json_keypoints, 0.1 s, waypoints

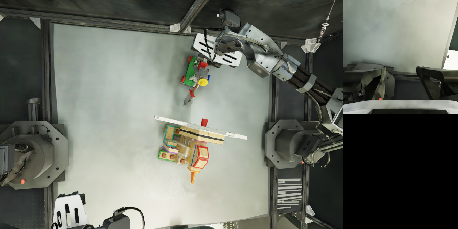R 303 -64 84, -1 0 -100, 31 95 0, 22. L -106 304 198, -5 -1 -100, -99 -10 5, 53. Camera 144 198 711, -3 -24 -97, 1 -97 24
{"right": {"points": [304.5, -64.0, 204.3, 297.0, -84.1, 84.4, 309.9, -44.4, 84.2]}, "left": {"points": [-100.3, 305.3, 318.1, -142.8, 300.5, 200.1, -70.0, 308.0, 196.4]}}

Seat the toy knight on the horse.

{"right": {"points": [305.9, -71.4, 205.1, 301.5, -80.7, 85.1, 307.9, -61.2, 85.1]}, "left": {"points": [-100.2, 304.7, 318.3, -143.6, 299.5, 200.5, -69.8, 307.5, 196.4]}}
